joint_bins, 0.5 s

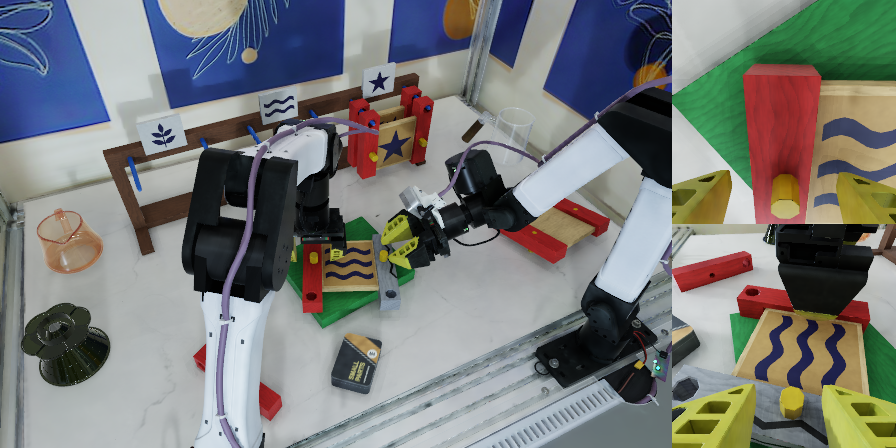R joints 20 94 30 28 -55 -32, 268 -59 81, 14 93 -34, 99 -15 2, 35. L joints -37 118 96 -66 0 -14, 321 64 64, 1 -1 -100, -38 -93 0, 57. Camera -200 257 693, 65 -29 -70, -41 -91 0

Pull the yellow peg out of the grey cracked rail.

128 128 129 125 127 127 95 127 128 128 128 128 127 158
